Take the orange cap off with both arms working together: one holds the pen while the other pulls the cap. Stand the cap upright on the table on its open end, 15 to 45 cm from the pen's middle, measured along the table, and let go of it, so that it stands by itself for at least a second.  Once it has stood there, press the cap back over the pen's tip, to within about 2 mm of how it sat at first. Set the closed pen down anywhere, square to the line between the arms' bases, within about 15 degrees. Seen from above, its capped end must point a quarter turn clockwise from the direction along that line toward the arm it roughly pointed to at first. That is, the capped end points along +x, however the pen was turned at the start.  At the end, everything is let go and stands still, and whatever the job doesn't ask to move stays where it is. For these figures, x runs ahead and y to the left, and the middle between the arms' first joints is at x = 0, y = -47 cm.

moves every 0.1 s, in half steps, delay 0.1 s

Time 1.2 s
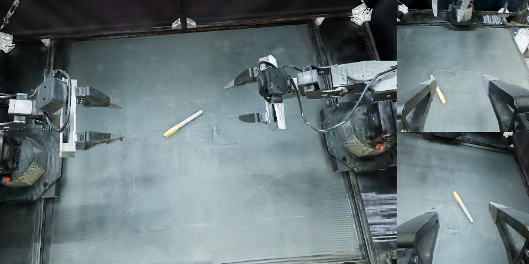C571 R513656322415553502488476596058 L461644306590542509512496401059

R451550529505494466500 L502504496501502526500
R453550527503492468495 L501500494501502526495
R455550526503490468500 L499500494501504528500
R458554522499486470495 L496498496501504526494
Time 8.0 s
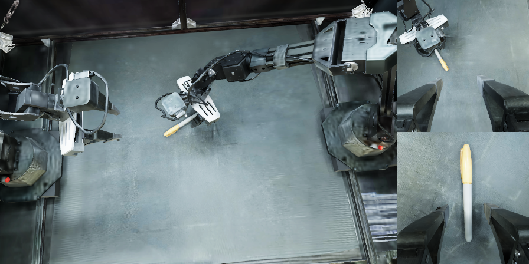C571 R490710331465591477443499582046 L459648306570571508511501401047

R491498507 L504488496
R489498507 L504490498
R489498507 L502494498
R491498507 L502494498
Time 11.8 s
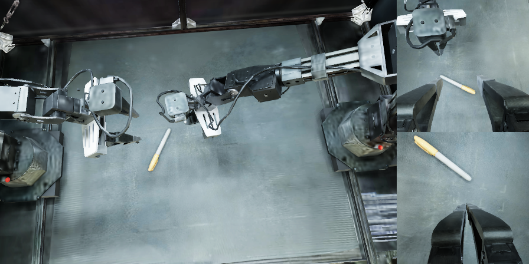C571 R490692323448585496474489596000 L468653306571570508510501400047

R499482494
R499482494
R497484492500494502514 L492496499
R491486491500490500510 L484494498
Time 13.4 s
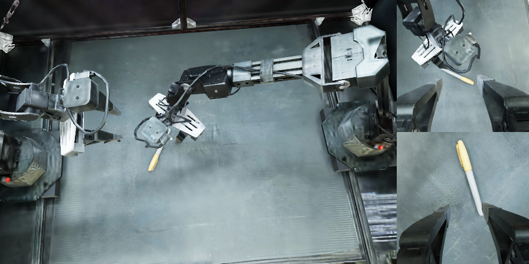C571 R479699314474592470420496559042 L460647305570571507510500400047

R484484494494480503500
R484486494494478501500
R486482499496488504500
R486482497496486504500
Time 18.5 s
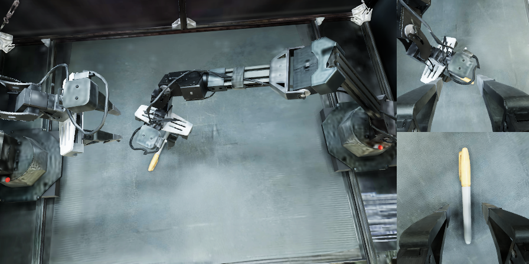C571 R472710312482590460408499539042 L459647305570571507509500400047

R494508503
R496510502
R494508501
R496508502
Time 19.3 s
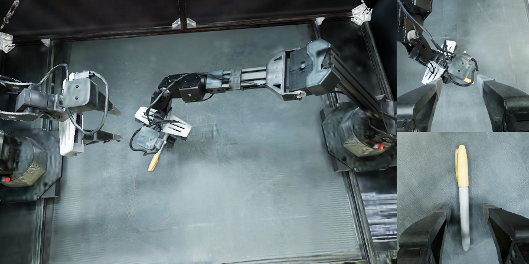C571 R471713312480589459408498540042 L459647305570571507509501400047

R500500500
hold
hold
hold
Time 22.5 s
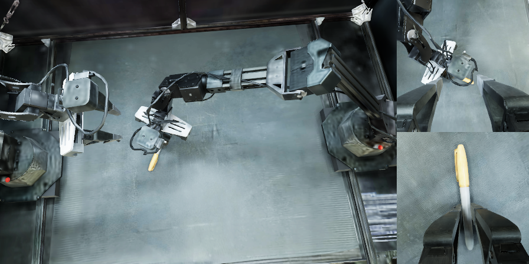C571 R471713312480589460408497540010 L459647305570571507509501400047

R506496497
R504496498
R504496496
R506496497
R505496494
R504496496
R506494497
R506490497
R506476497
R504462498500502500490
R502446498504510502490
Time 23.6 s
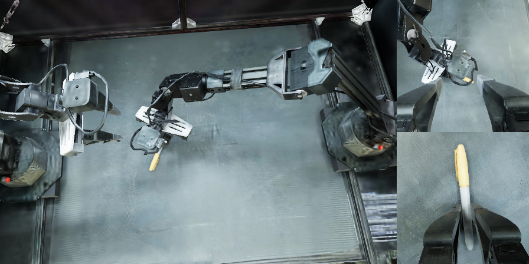C571 R472712312481590460409499540010 L459647305570571507509501400047

R502434498506518505490
R502432498507526507490
R505436494509532507490
R507442493509536509490
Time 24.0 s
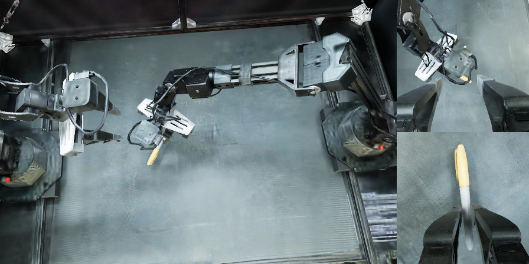C571 R473704314475591468417497555010 L459647305570571507509501400047

R509446493509538511490
R513448493507538515490
R515446495506538517490
R517446494504538519490
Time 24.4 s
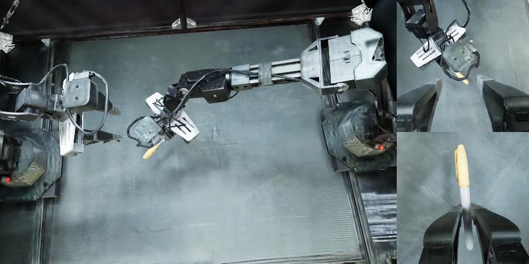C571 R476697314463591480434490575010 L459647305570571507509501400047

R519446490502536520490
R519446488500534522490
R521448488498532524490
R523448486493530525490
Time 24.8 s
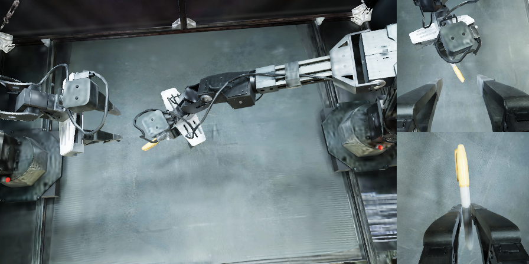C571 R479689314449586490455484588010 L459647305570571507509501400047

R525448486491530525490
R528448483489528527490
R530450479487524527490
R530454477487520527490
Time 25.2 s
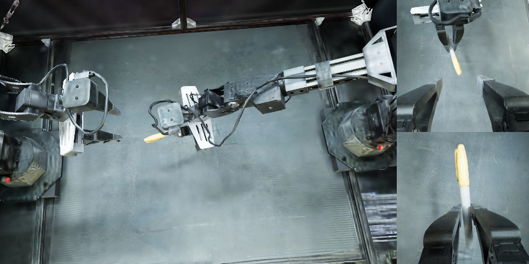C571 R484681313436577495476486596010 L459647305570571507509501400047

R530458477485518525490
R528462477486512523490
R526468479488510519490
R522476480488508517490
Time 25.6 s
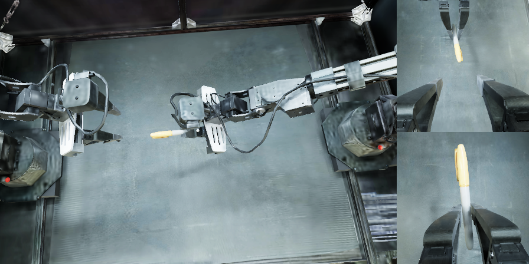C571 R490674310426567496489494599010 L459647305570571507509501400047

R518480480490504515490
R516488483493500509490 L514506503500498500500
R512490485495500508490 L526514503500496500500
R507496489 L542526504500494500500
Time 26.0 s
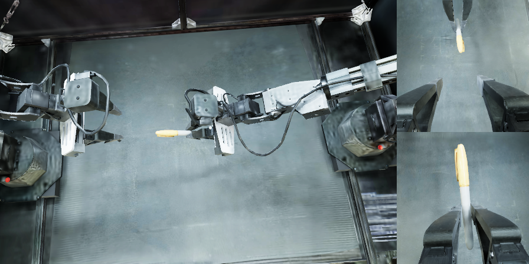C571 R492671308422562495492498600010 L461649306570571508511501401047

R503498490 L548530501500494500500
R501500490 L536520498
R501500490 L531516495
R501500490 L530514497502498498500
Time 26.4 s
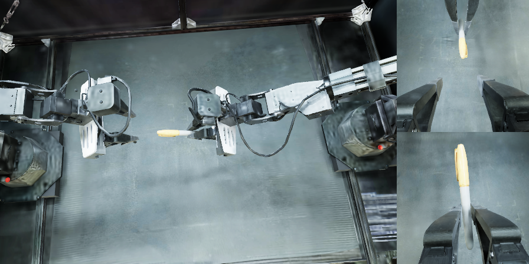C571 R493671308421561495492499600010 L467654306569572510514501401047

R501500490 L533514495
R501502492 L525508494
R499500492 L521502496
R501502492 L519502496
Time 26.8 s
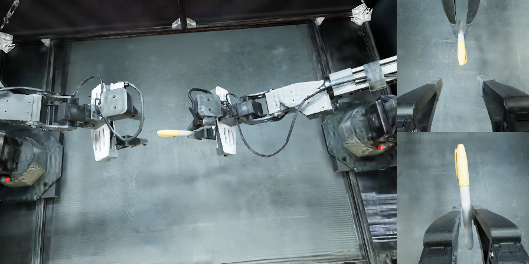C571 R493671308421561495492499600010 L471657306568572511515501401047

R499500492 L519502494
R501502492 L519502492
R499500492 L515500493498500496500
R499500492 L515498495
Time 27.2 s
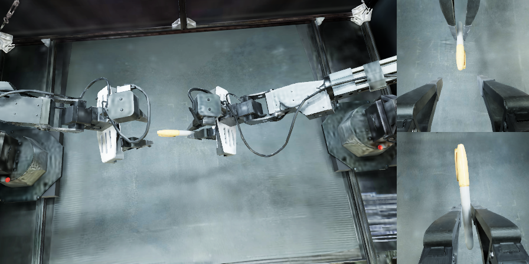C571 R493671308421561495492499600010 L473659306569572511515501401047

R499500492 L513500495
R499500492 L509500495
R499500492 L507496495
R499500492 L503496494
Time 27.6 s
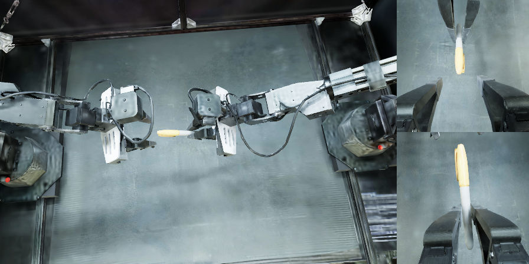C571 R493671308421561495492499600010 L475660306569571511515501401047

R499500492 L502494496
R501502492 L502494496
R501502494 L502494496
R500502496 L502494496
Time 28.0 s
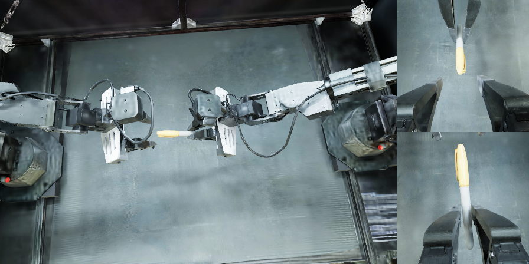C571 R493670307421561494492499600010 L475660306569571511515501401047

L502494496
R500502496 L502496496
L502494496
L502496496
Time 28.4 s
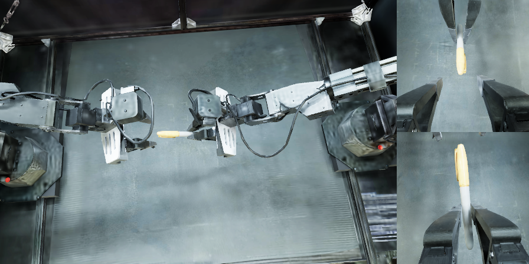C571 R493670307421561494492499600010 L475660305569571511515501401047

L502494496
R500500496 L502494496
R502504498 L502492498
L502494498
L502496498
L502496498
L502496498
L502494498
L502494500
L502494498
L502494498
L502496498
L502496498
L502496498
L508500499
L518504500
L534514499
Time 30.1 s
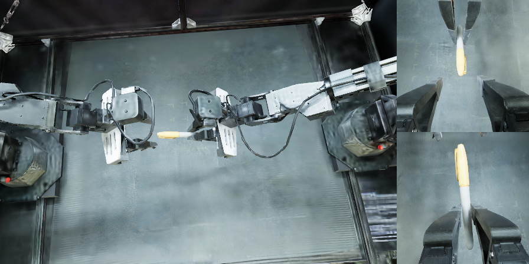C571 R493671307421561494491499600010 L476660305569571511515501401047

L544518500
L544518502
L540516504
L528510503
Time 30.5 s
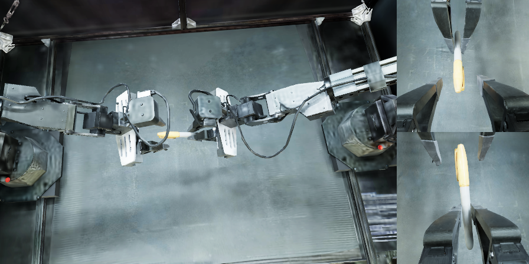C571 R493671307421561494491499600010 L483664305569571510514501401047

L518506502
L510500503500500500460
L506498505500500500460
L502498502500500500468
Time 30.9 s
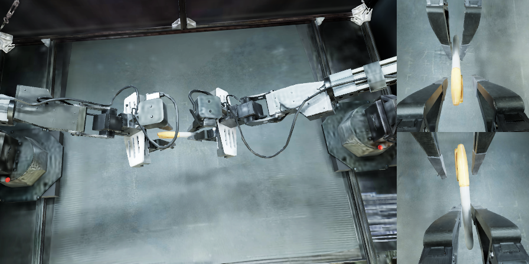C571 R493671306421561493491499600010 L485665305569572510515500401013

L502496502500500498488
L502496500500500498489
L500496500500500498489
R498500504 L500496500502500498489
R498498504 L500494502
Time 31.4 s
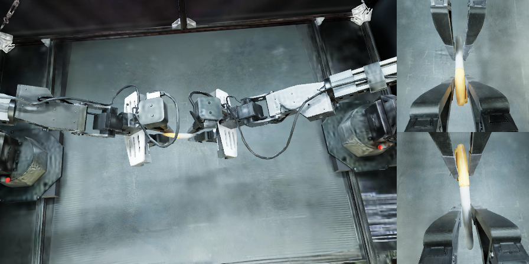C571 R493671306421561493491498600010 L485665305569572511515501401012

L496494500
L488490499
L482488498
L472482495
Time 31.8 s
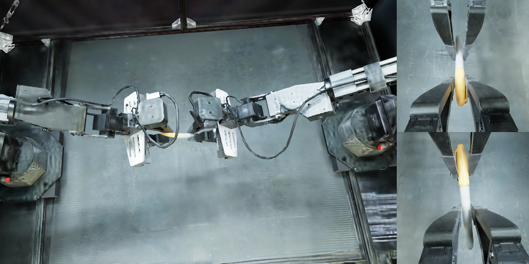C571 R493670306420560493491498600010 L485665306569571511515501401012

L462482494
R506508503 L452480493
R504506502 L450478493
R504504502 L453480491498502502490
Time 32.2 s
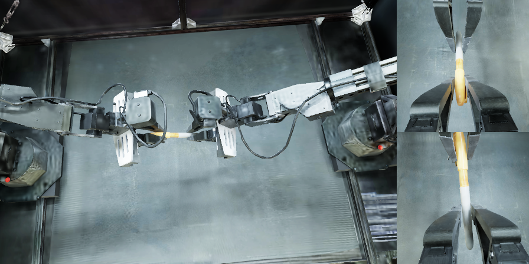C571 R492670306420560494491499600010 L478661305570571511514502401012

R502504502 L455484491
L467508485501504514490
L480530476501506526490
L493544465503510534490
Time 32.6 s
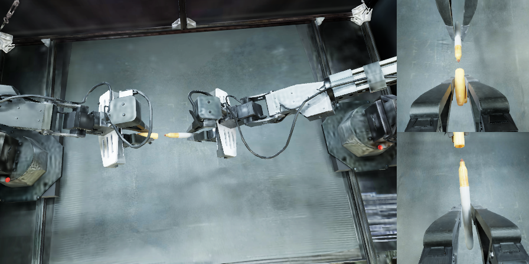C571 R493670306421560494491498600010 L473662302565576510513502401012

L502550460502512538490
L502556458504514543490
L498556456504514545490
L497552453504516543490
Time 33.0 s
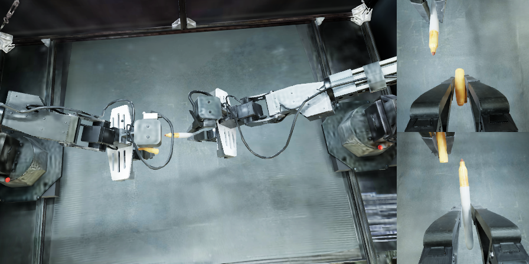C571 R493670307421561494491498600010 L473671295544589508505506400012

L495550453502516542490
L489550455502516542490
L485550452504516543490
L483546450504516543490
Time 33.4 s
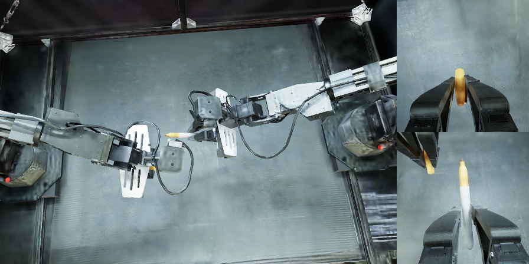C571 R493671307421561494491499600010 L472681288520598507493508401012

L479546450504518543490
L475542451502518542490
L475538453502518542490
L472536457502518540490
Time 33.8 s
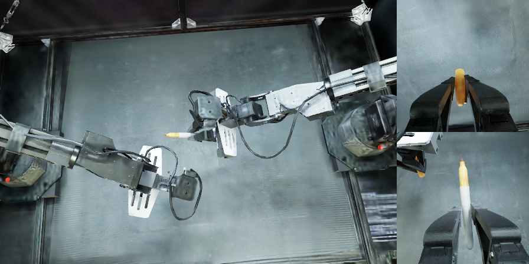C571 R493671307421561494491499600010 L468690279494599508481507402012

L474530461503514534490
L477522468501512528490
L485516474500510520490
L486512482500508516490
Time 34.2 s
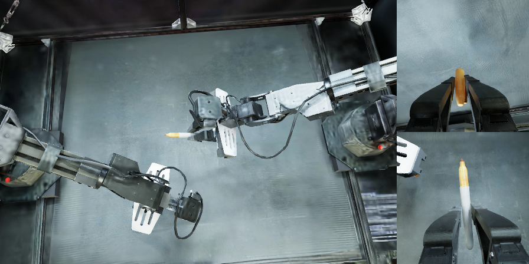C571 R493671307421561494491499600010 L465696273476597511472504404012

L489510487501506512490
L489508489499504510490
L491504489499504508490
L491504491499502508490
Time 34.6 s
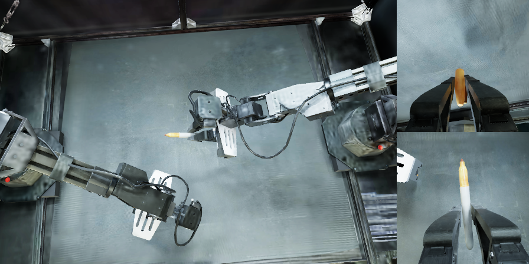C571 R493671307421561494491499600010 L463699272470595512469503405012

L493504491499504506490
L492502495
L494498497
L496496500
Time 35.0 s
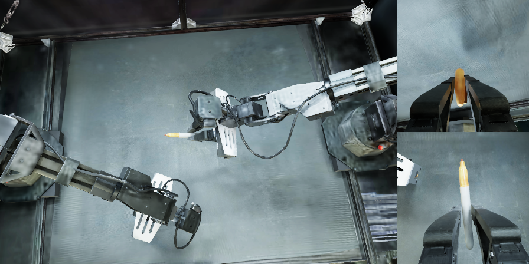C571 R493671307421561494491499600010 L463701271468594513468502405012

L496494498
L496494500
L494492499
L494494499
L496492500
L496492500
L496492498
L496492498
L496492500
L496498500
L496504500
L496506500
L494510501
L492512501
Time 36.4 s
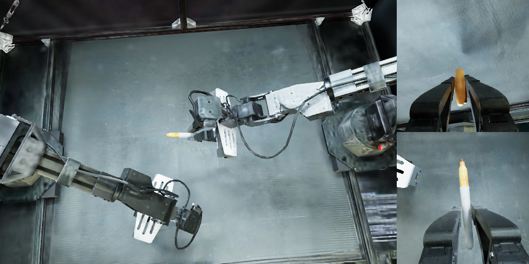C571 R493671307421561494491499600010 L463702270469594513468502405012

L490510501
L490512501
L492512501
L492510501
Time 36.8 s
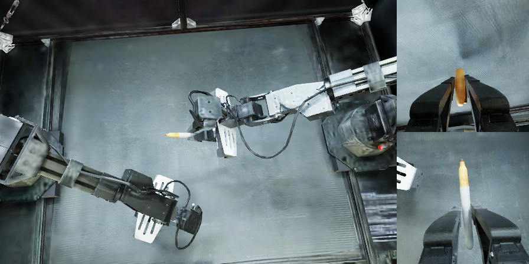C571 R493671307421561494491499600010 L463705270469594512468502405012

L492512501
L492514501
L490512501
L492512501
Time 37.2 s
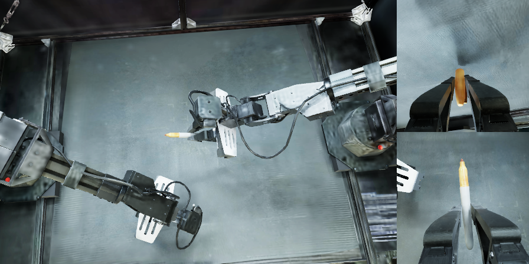C571 R493671307421561494491499600010 L464707270469594512468502405012

L492512501
L490512501
L490512501
L490512501
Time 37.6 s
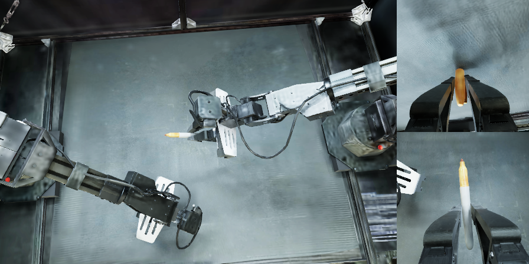C571 R493671307421561494491499600010 L463710270469594512468502405012

L490512501
L500500500500500500490
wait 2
L498496500
L498494500
L498492500
L498492500
L498492500
L498494500500500500525
L498492500500500500525
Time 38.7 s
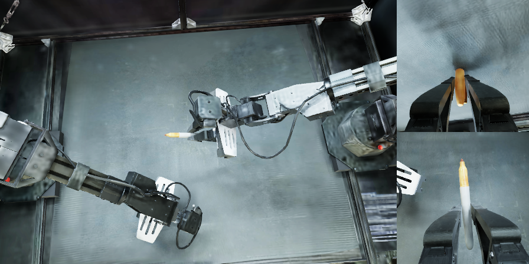C571 R493671307421561494491499600010 L463710270469594512468502405017

L498492500500500500519
L498492500
L500492500
L500492500
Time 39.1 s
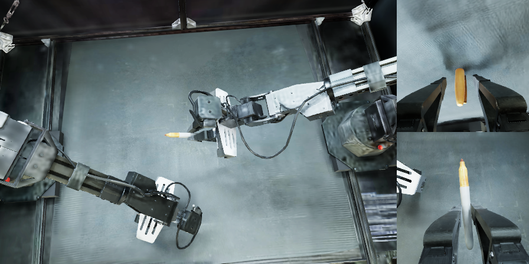C571 R493671307421561494491499600010 L463710270468594513468502405036

L500494500
L500494502
L500494500
L498494500
L498494500
L498494500
L500494500
L500494502
L500494500
L498494500
L500494500
L500496500
L500496500
L500494498
L500496500
L500494500
L500494500500500498464
L500496500500500500464
L500494500498500498478
L500496500500502500489
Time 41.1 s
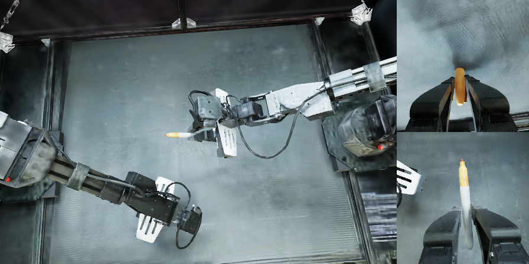C571 R493671307421561494491499600010 L463710271468594513468502405012

L500494500500500498489
L500494498500500498489
L500490500
L500484500
L507462509499496492490
L512442517498494484490
L523422530495488469490
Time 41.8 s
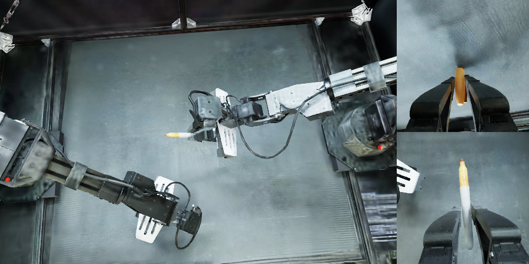C571 R493671307421561494491499600010 L464705271472595512467503405012

L523416547496482463490
L525422555496478459490
L524432557496478457490
L521440554496480457490
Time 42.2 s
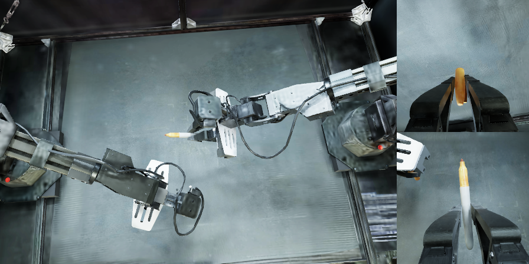C571 R493671307421561494491499600010 L469692278494599508479506403012

L518442556496482457490
L514442556496482457490
L510442555496480457490
L506444557496480457490
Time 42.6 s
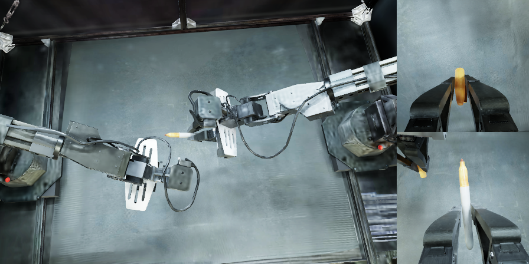C571 R493671307421561494491499600010 L472682286519598506491508401012

L505444555496482457490
L499444554496482459490
L497444552496482459490
L493444552498484460490
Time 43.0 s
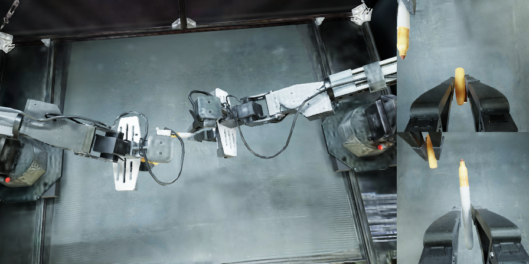C571 R493671307421561494491499600010 L472671294543590506503506400012

L491446551498484460490
L495454548498486462490
L500462544497486466490
L509480535498490476490
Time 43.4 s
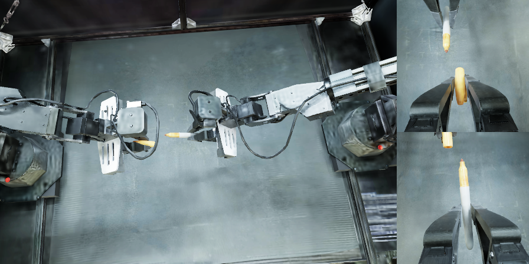C571 R493671307421561494491499600010 L472661302563577509512502401012

L514494525500494484490
L512506519501494492490
L513508513
L515516512
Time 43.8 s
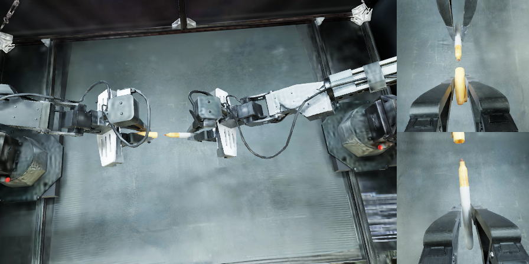C571 R493671307421561494491499600010 L474659304569571511514501401012

L513518507
L511514509
L511512509
L509508509
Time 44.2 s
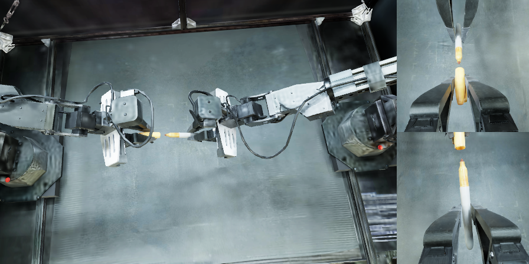C571 R493671307421561494491499600010 L475660304569572511514501401012

L507506507
L505506507
L505504507
L507504507
L505504507
L507504507
L507502507
L505504509
L505504507
L505504507
L505504507
L505504507
L505504507
L505504507
L505502507
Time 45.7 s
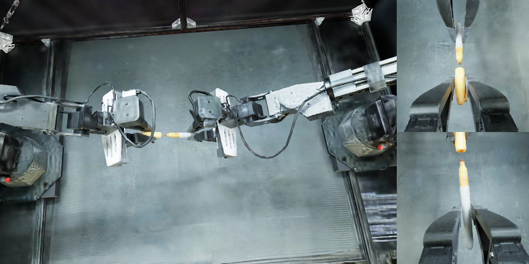C571 R493671307421561494491499600010 L475661305568572511515502401012

L504500504
hold
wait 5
L504498496
L507494495
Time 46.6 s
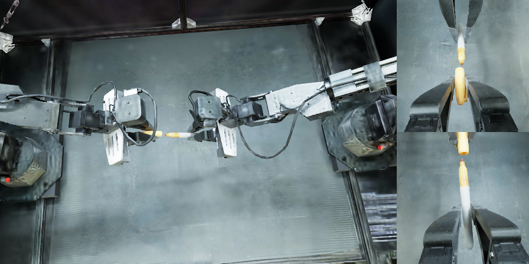C571 R493671307421561494491499600010 L476661305568572512515501401012

L509500495
L512504497
L508504497
L512502497
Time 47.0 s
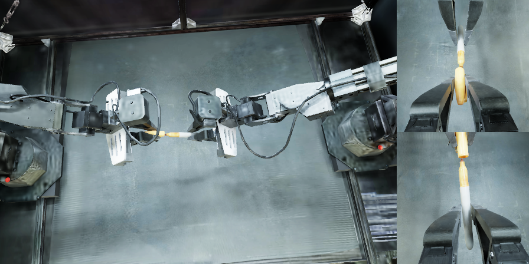C571 R493671307421561494491499600010 L477662305568572512516501401012

L514502497
L512502497
L512502497
L514502499
